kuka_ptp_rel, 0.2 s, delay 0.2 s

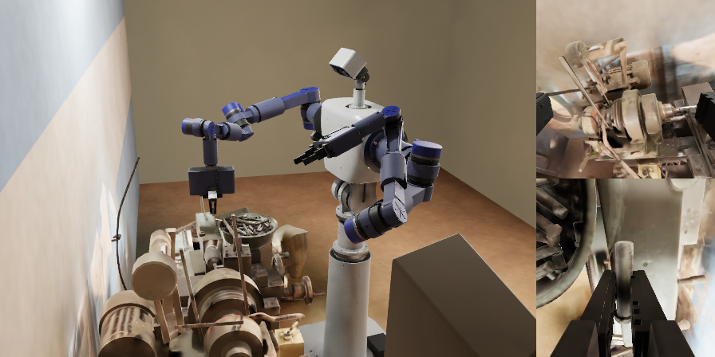R joints -9 107 39 -39 51 107 -30, 541 11 254, -1 1 -100, 98 -22 -1, 7. L joints -7 52 -50 -143 -63 125 -58, 384 399 533, 92 0 -38, -12 -95 -29, 82. Camera 947 1680 990, -32 -88 -34, -94 34 0

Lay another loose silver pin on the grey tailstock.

R: PTP_REL {A1 -1.38, A2 -0.49, A3 -0.87, A4 -0.48, A5 -0.16, A6 -1.27, A7 -0.55}
R: GRIP(0.0)
